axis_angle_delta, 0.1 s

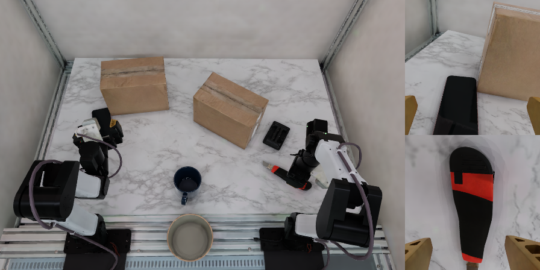R 208 -343 57, 5 2 -100, -86 51 -3, 61. L 356 332 120, 97 20 -16, 23 -96 14, 93. Camera -157 6 973, 49 -3 -87, -1 -100 3

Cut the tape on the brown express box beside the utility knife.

right position: -0.8 -0.1 -0.1; rotation: -0.40 0.92 -0.02 2.6; gripper: 6.2
left position: 0.0 0.0 0.0
